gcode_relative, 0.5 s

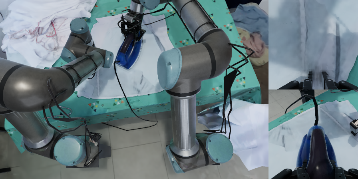R 562 58 121, -49 23 -84, 50 86 -6, 47. L 516 278 17, 0 0 -100, -1 100 0, 21. Camera -12 46 1013, 32 -1 -95, -2 -100 0

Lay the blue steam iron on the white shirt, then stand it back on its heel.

T1 G91 G1 X9.4 Y-5.7 Z-12.2 A3.0 B5.4 C0.0 S7.9
T2 G91 G1 X0.0 Y0.0 Z0.0 A0.0 B0.0 C0.0 S22.0
